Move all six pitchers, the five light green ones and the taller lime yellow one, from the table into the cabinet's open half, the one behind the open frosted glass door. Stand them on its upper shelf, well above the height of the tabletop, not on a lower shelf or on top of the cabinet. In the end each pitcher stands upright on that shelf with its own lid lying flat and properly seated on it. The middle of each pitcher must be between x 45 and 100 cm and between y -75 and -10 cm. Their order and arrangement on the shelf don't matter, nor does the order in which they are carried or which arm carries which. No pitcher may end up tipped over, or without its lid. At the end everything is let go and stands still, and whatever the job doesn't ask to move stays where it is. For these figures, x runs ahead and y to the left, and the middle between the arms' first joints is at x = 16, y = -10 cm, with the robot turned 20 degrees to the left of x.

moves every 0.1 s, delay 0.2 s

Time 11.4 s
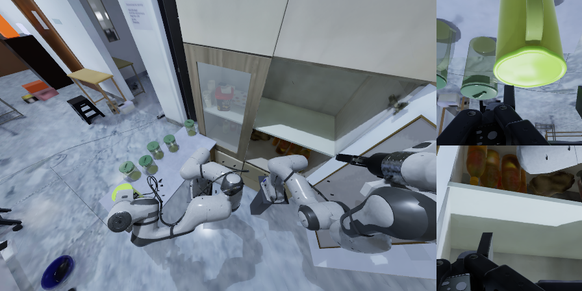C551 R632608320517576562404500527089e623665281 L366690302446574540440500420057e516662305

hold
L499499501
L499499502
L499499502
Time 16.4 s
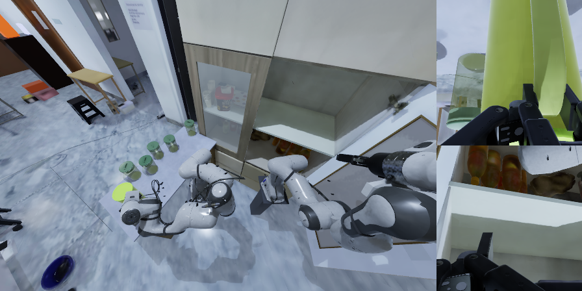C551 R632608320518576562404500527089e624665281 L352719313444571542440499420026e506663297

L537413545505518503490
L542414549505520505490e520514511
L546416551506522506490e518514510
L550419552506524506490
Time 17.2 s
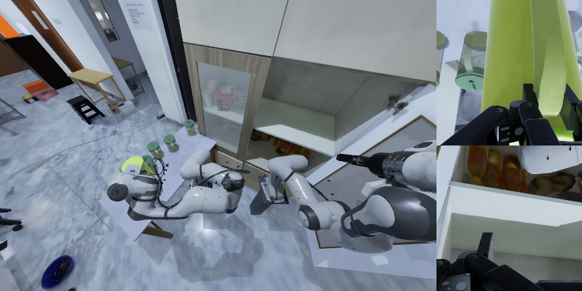C551 R632608320518576562404500527089e623665281 L375678340464574556417502444026e515661305

L548438534505519505490
L541445527505516505490e504500504
L527458516506512505490e502501502
L517468508506509505490
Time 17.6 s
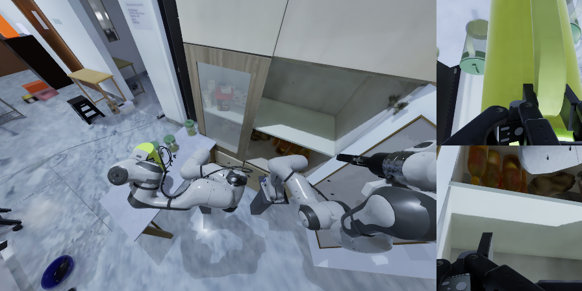C551 R632608320518576562404500527089e623665281 L391662354475574563408502461026e517660307

L510475502506507505490
L507478500506506505490
L506478500506505505490
L506478499506505504490
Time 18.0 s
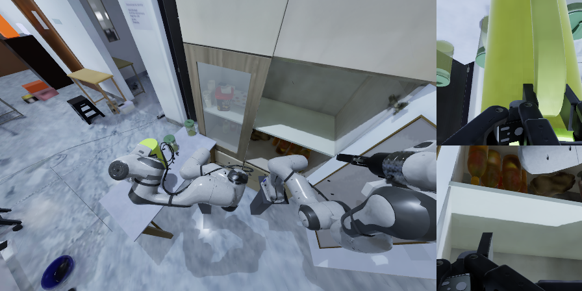C551 R632608320518576562404500527089e623665281 L394659356477574564407502464026e518660308

L506481499505504503490
L504487499503503502490
L502493500
L501497502
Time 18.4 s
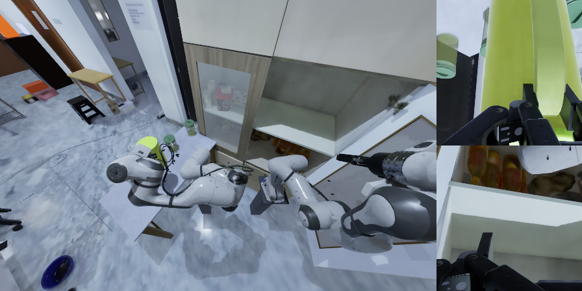C551 R632608320518576562404500527089e623665281 L395655356477570567406501467026e518660308

L500500503
L499500503
L499500502
hold
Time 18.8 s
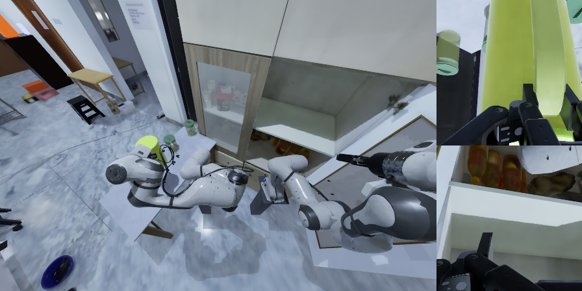C551 R632608320518576562404500527089e623665281 L395654356477569568405500468026e518660308

hold
hold
hold
L508494505500501500490
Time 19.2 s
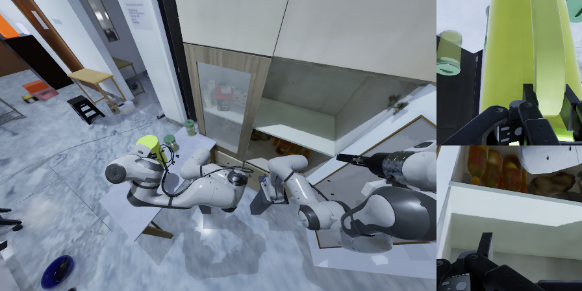C551 R632608320518576562404500527089e623665281 L396654357478569569405500469026e518660307

L517487511500504500490
L533475522500508500490e505496507
L544465529500511500490e505494508
L556459535499514500490
L563456537499516500490
L569456538499517500490
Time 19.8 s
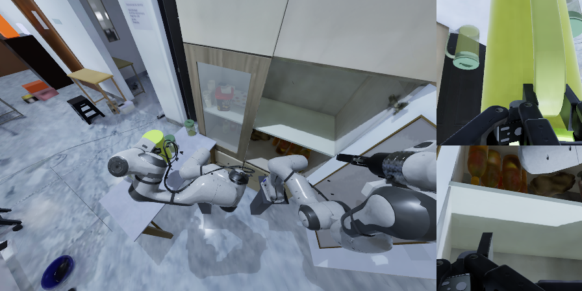C551 R632608320518576562404500527089e623665281 L407644365485569571402500480026e518661308

L571457538499517499490e501494504
L574459536500517499490e501495503
L575461534500516499490
L576464531499516499490
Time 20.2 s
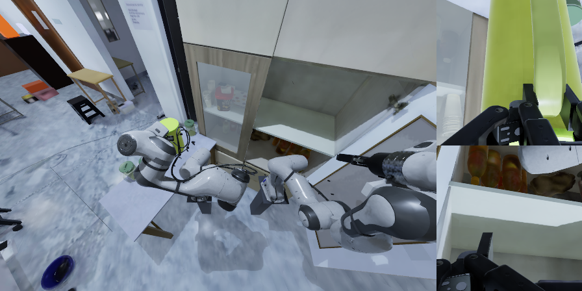C551 R632608320518576562404500527089e623665281 L430631377499569572400499499026e519660309

L578466529499515499490
L580469526499515498490
L581471525499515498490
L582474522499515498490
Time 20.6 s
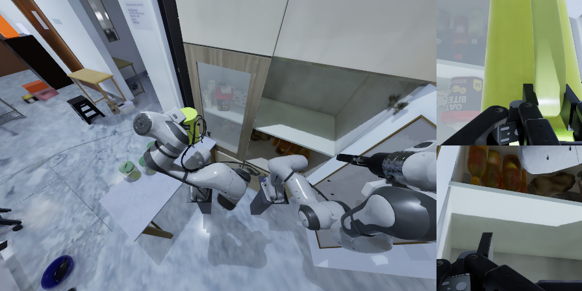C551 R632608320518576562404500527089e623665281 L452621386510569572401498515026e520660310

L582476521499515498490
L582479519499514498490
L582482517499513498490
L583485515498513498490
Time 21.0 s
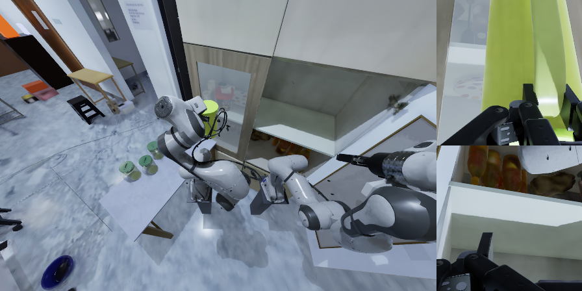C551 R632608320518576562404500527089e623665281 L484612393524569568407498536026e519662308

L583487514498512498490
L583489513498512497490
L583490513498512497490
L582493512498511497490e493496494
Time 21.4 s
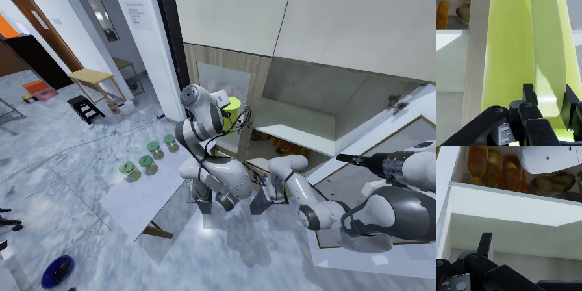C551 R632608320518576562404500527089e623665281 L513608396535570563414497551026e519663308

L582494511498511497490e491494493
L582495511499511497490
L582494511500510496490
L581495513500509496490e492488496
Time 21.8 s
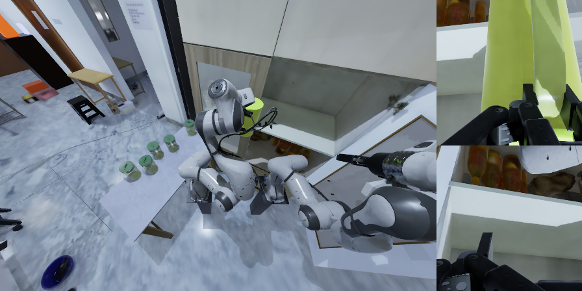C551 R632608320518576562404500527089e623665281 L543609395544571555423497564026e518665307

L581495516500508496490e492485498
L582496515500509496490
L582496514499510496490
L582494515498509495490e497470508
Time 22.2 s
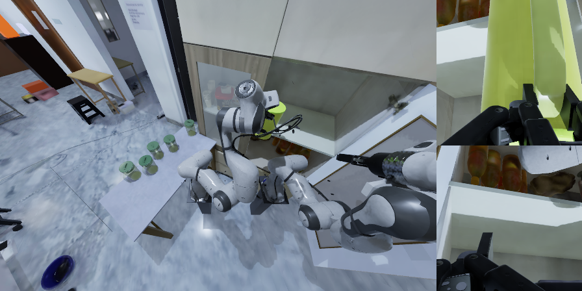C551 R632608320518576562404500527089e623665281 L572612393550571549433496574026e517665305

L582493518498509495490e498465512
L583493517497509495490
L583493516496510495490
L584492518496509495490
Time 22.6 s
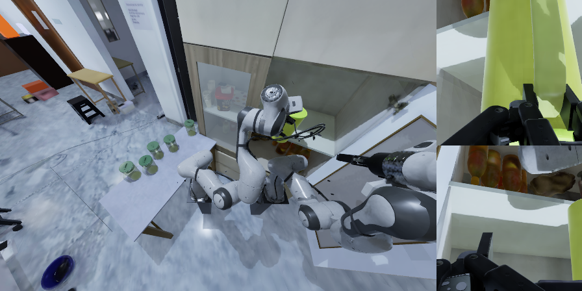C551 R632608320518576562404500527089e623665281 L600617391556571543443495582026e518664306

L584491522497509496490e514460536
L585490526498508496490e518460543
L585489528498508496490
L580487529497507495490
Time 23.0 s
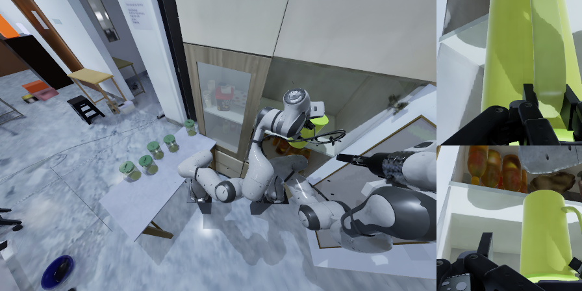C551 R632608320518576562404500527089e623665281 L628623387561572534455496589026e521659312

L576484533497506495490
L567482538498504495490
L560479541498503495490
L546480546498501495490
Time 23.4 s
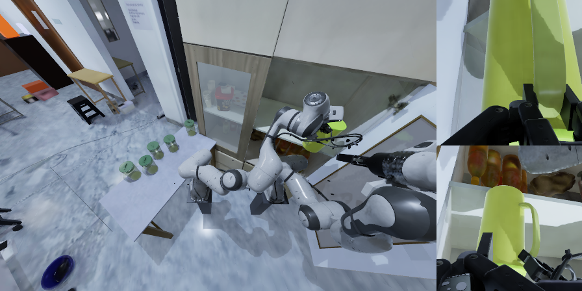C551 R632608320518576562404500527089e623665281 L653629386564572526465497593026e527655323

L535481549499499494490
L520489546499498495490
L509498542499497495490
L502502537498497496490
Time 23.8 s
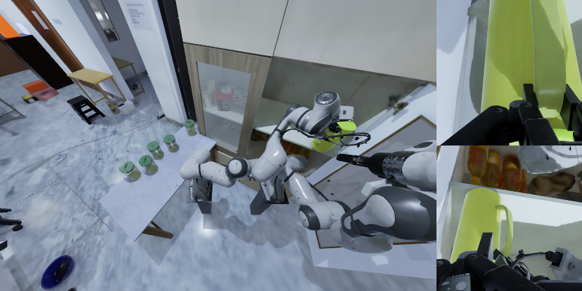C551 R632608320518576562404500527089e623665281 L665631389565572524468497595026e532652335

L498505536498496496490
L496504536498496497490
L495503536499496497490
L494502537499496497490
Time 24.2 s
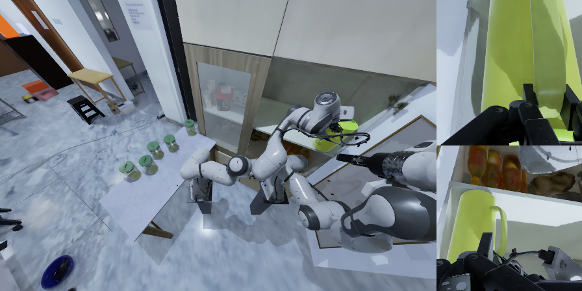C551 R632608320518576562404500527089e623665281 L668632390567571523469498595026e532652337

L494501538499496497490
L494501538499496497490
L494501538499496498490
L494500535500496498490
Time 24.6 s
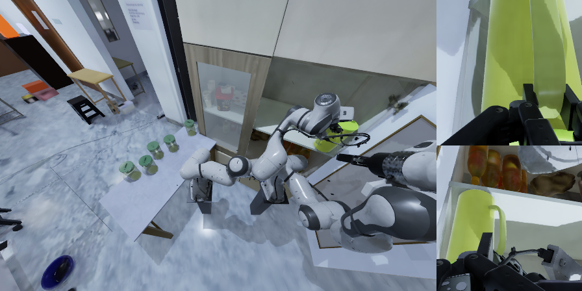C551 R632608320518576562404500527089e623665281 L668632390567571523469499595026e532652337

L494500528501497499490
L496499519
L497499512
L498499508
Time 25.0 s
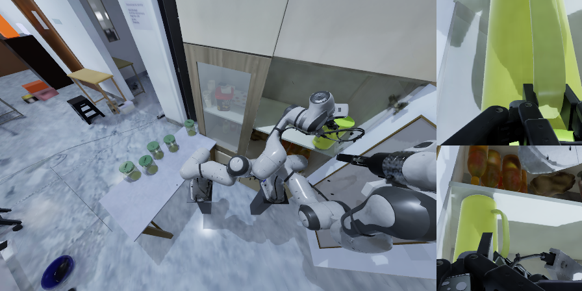C551 R632608320518576562404500527089e623665281 L667633396568570523466501594026e533653337

L498499506
L499499504
L499499502
hold
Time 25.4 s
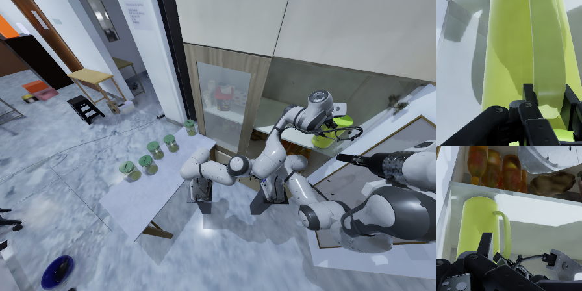C551 R632608320518576562404500527089e623665281 L667633398568569524466501594026e533653337

hold
hold
L499499501501499501532
L499499501501499501532
L499499500501499501532
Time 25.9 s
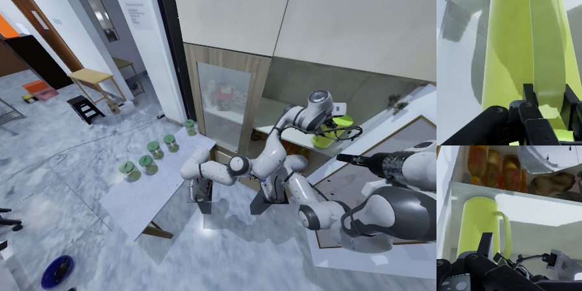C551 R632608320518576562404500527089e623665281 L667633399568569524466501594026e533653338

L500497497500500500523
L501495495499501499515
L500494495499501499506
L501495495
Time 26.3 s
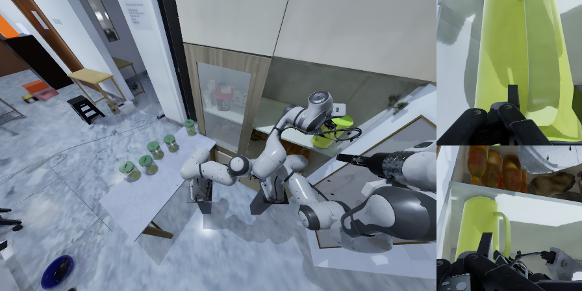C551 R632608320518576562404500527089e623665281 L667634400567570526465499594057e533653338

L501496495
L501498496
L501498497
L501498497
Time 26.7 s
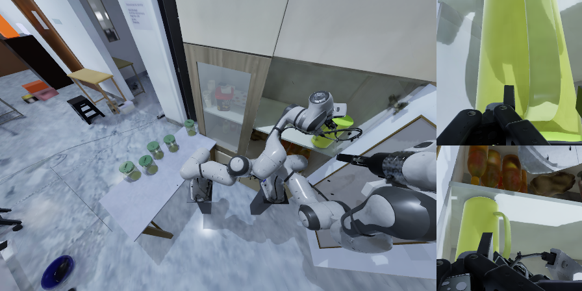C551 R632608320518576562404500527089e623665281 L667633400567570527465498594057e533653338

L501498497
L501499497
L501500498
L500501498
L489497496
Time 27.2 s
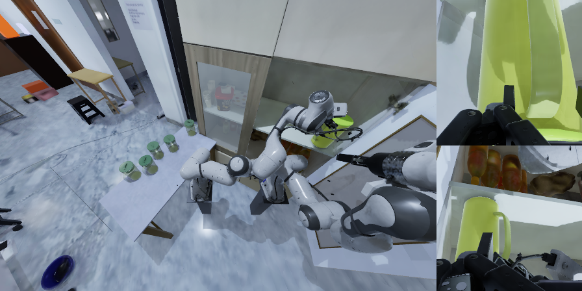C551 R632608320518576562404500527089e623665281 L667632399567569526465499594057e533653337

L477492493498499501500
L449488491498497502500
L424486491499496504500
L399490493499494506500
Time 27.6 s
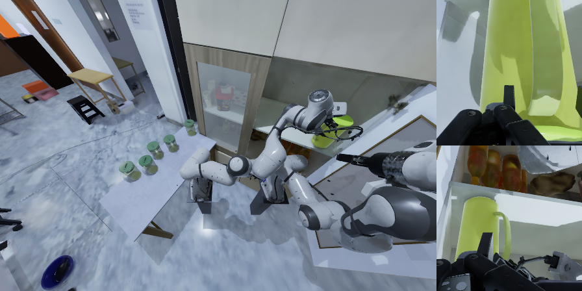C551 R632608320518576562404500527089e623665281 L665631398567570524465501594057e532652336

L383496495499492507500
L374503498499491507500
L371509500499490507500e452511432
L371514502500490506495e451514437
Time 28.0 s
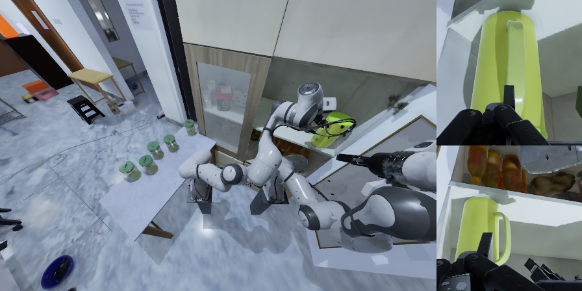C551 R632608320518576562404500527089e623665281 L640625395561575525460502591057e524650322

L371516501500490506495
L371517501500490506500
L371517501500490506500
L372517501501490505500e455519459
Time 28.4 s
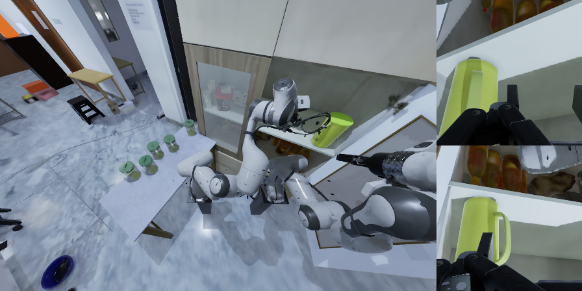C551 R632608320518576562404500527089e623665281 L604626396553581527450503587052e512650307

L374517500501490505500e453517461
L375518497500491504500
L375518495499492504500
L376519495500492503500
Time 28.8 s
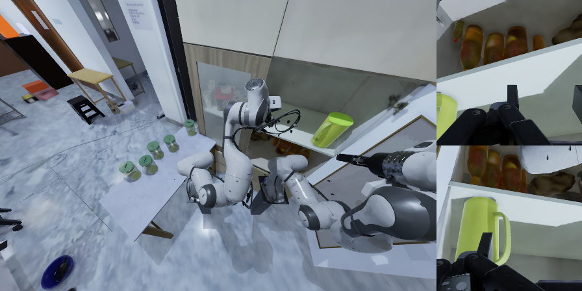C551 R632608320518576562404500527089e623665281 L568629397544585531440502580052e501652298

L377520495500492503500e455520473
L378523493501492503500e453522474
L380524490501493502500
L382527488501494501500
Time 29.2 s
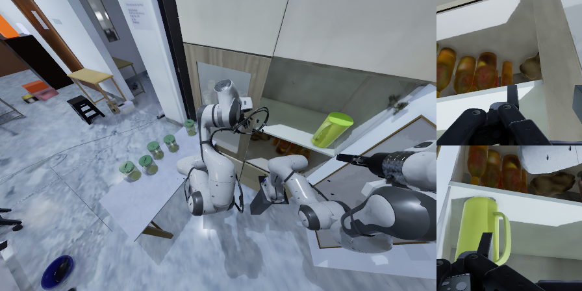C551 R632608320518576562404500527089e623665281 L532632397536587532432501573052e491654292

L383528487501494500500
L385532487502493500500e470531483
L387534486502493500500e474531485
L389537484503493500500
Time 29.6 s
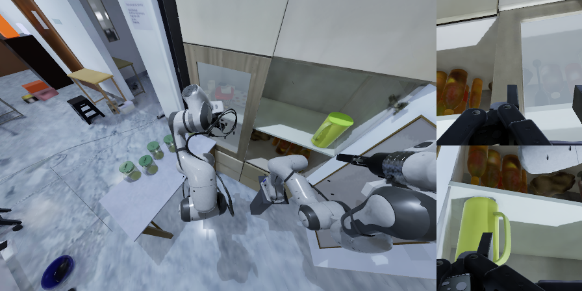C551 R632608320518576562404500527089e623665281 L496637395531588535424501565052e481657287

L391540483503493499500
L393543482504493499500
L395545483505492499500
L397548484506491499500e515517499
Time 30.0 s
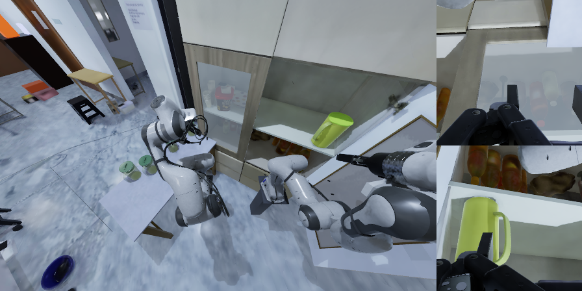C551 R632608320518576562404500527089e623665281 L461645391528588538417502556052e477662284

L398549485508490499500e522508502
L399552485508489500500
L399554484507488500500
L400556485506488500500e510482507
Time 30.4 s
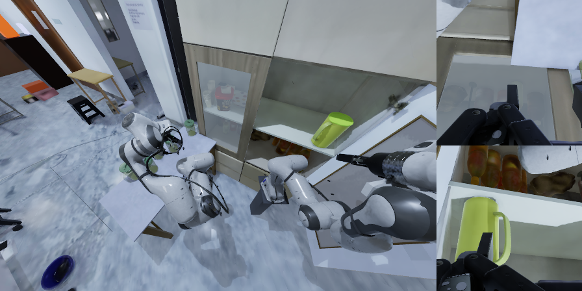C551 R632608320518576562404500527089e623665281 L425658384524585546410502543052e477665284

L400558487506489499500e499475506
L400560486506488499500
L400562483505487500500
L403562482505487500500
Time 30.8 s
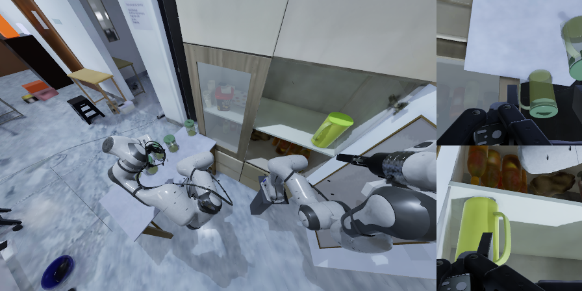C551 R632608320518576562404500527089e623665281 L398672378517581555404501529052e480664284

L407562483505488500500
L416558487505489500500
L423554491504491501500
L437547496503493501500
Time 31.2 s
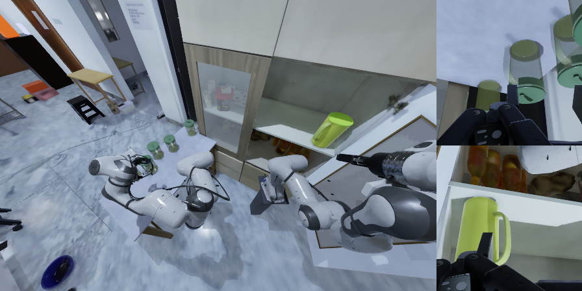C551 R632608320518576562404500527089e623665281 L370689370507578563400501510052e475660285

L447542498503494501500
L460534502502496502500
L469529504501498502500
L481521507
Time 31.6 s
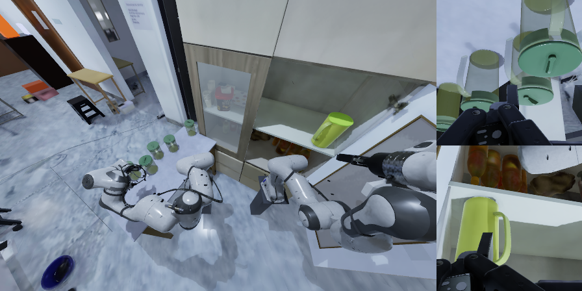C551 R632608320518576562404500527089e623665281 L351701364499575566400502497052e466660283

L489516510
L494513512500503502500
L497512513500504502500
L498513513500504502500
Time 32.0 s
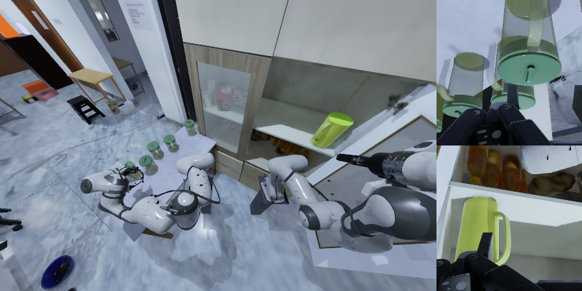C551 R632608320518576562404500527089e623665281 L345704362497574567400502493052e462660283

L499511513500504501500
L500508510
L501504506
hold
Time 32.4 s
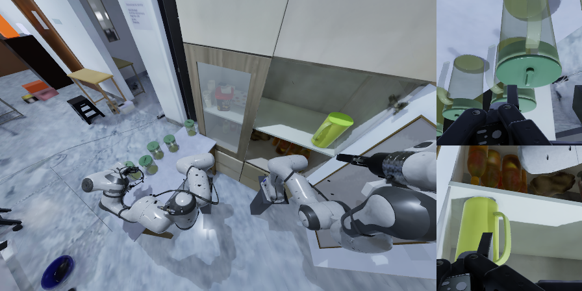C551 R632608320518576562404500527089e623665281 L344707365498574567400501496052e460660283

L502499498
L502499498
L502499498
L502499498
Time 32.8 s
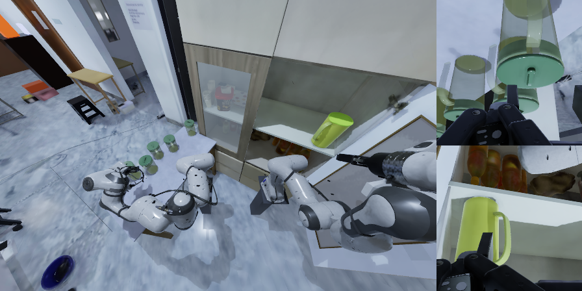C551 R632608320518576562404500527089e623665281 L344707366498574567400501497052e459661283

L502499499
L502499500
hold
hold
hold
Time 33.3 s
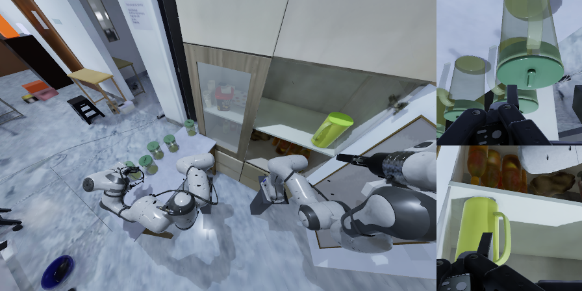C551 R632608320518576562404500527089e623665281 L345707365498574567400501497052e460661283

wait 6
L500510501
L499519501502500500500
L498537504503500500500
L497551506504500500500
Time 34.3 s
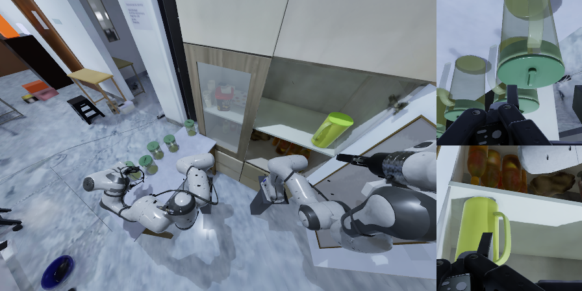C551 R632608320518576562404500527089e623665281 L345708366498574567400500497052e460661283

L497560510505500500500
L497561515506501501500
L496556520506501501500
L495551525506501501500
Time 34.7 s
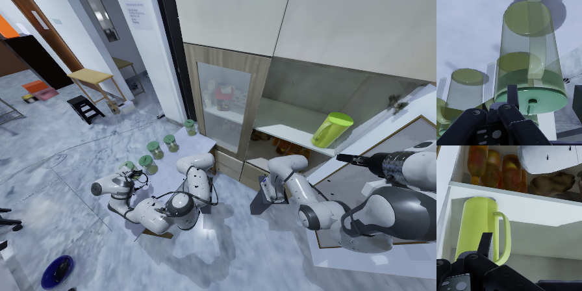C551 R632608320518576562404500527089e623665281 L345722365498574568400501495052e459663282

L495544527506501501500
L495538528505502501500
L496531526504502501500e479517499
L496526524504501501500e480513500
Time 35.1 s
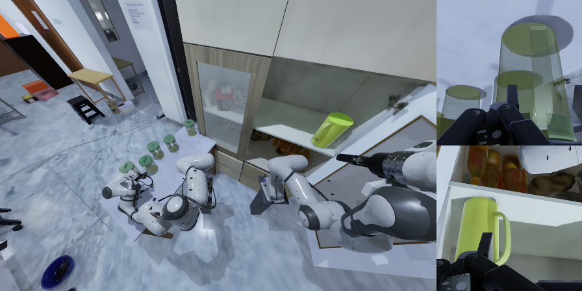C551 R632608320518576562404500527089e623665281 L344739370497572570400501495052e455669281

L497520520503501500500
L498516516
L498511512
L498508509
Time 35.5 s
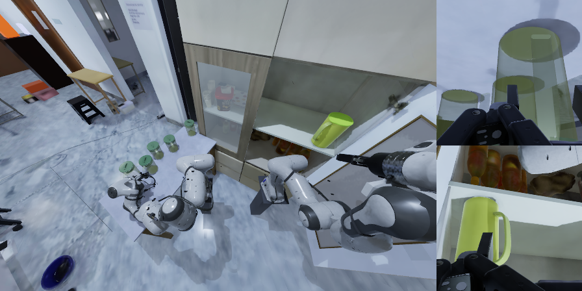C551 R632608320518576562404500527089e623665281 L344744374497570572400500495052e452671281

L498506508
L498506507
L498506507500501500460
L498505507501501500460
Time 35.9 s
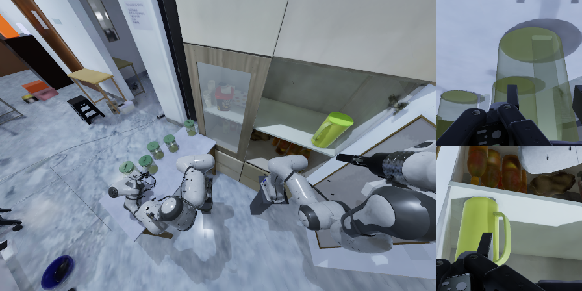C551 R632608320518576562404500527089e623665281 L344745375497570572400500496052e451671281

L498504505501501500460
L498502503501500500460
L497500500501500500469
L498499500501500500479
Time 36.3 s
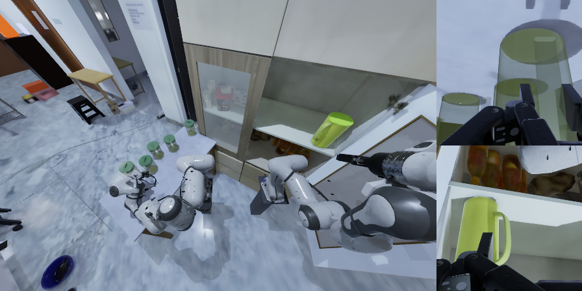C551 R632608320518576562404500527089e623665281 L344747377498570571400500497026e450671281

L498499500501500500479
L499499500501500500479
hold
hold
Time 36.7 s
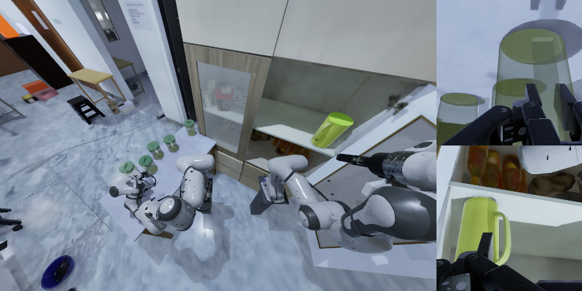C551 R632608320518576562404500527089e623665281 L343747377498570572400500496021e449672281

hold
L502499500
L502499500
L502499500
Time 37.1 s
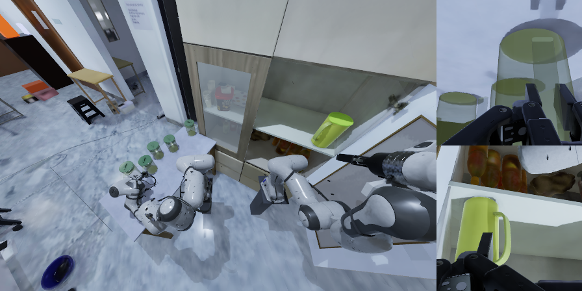C551 R632608320518576562404500527089e623665281 L343747377497569572400500496021e450672281

L502499500
L502499500
L504487500
L506475500
L516453501500504500490
L526436503500506499490
L544425505501509499490
L558423507501511498490
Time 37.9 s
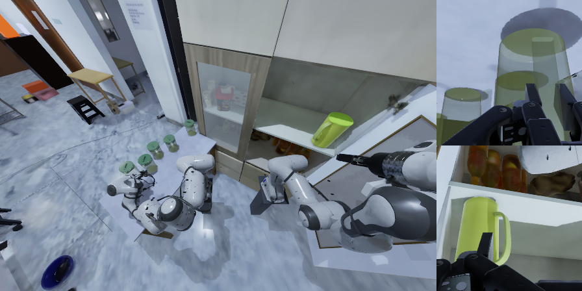C551 R632608320518576562404500527089e623665281 L344740377499570572400499500021e451671281

L570427509500514498490
L576431511500515498490
L579434514501517499490
L580437516502517499490
